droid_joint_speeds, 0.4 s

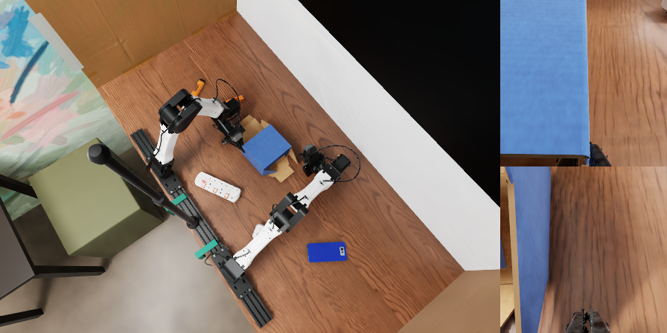R joints 8 158 136 -54 -60 -76, 528 -38 46, 1 86 -50, 100 1 4, 0. L joints 6 118 61 -38 71 96, 332 128 74, 7 -94 -34, -100 -8 0, 2. Camera 56 -272 1349, 19 24 -95, 81 -59 1

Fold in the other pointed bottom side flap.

[0.02, -0.38, -0.76, 0.34, 0.00, -0.01, 1.00, 0.00, 0.00, 0.00, 0.00, 0.00, 0.00, 1.00]
